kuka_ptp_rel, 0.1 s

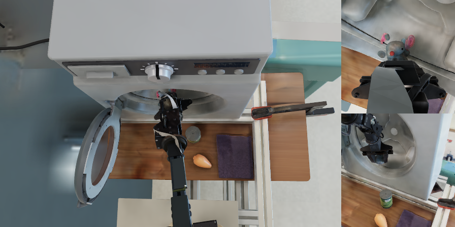R joints 11 11 24 4 34 -18, 348 75 158, 33 7 -94, 43 -90 8, 31. Camera 168 -4 927, 21 11 -97, 4 -99 -10

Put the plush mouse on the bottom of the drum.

PTP_REL {A1 -0.33, A2 2.40, A3 -2.81, A4 0.14, A5 1.41, A6 3.74}
GRIP(12.3)
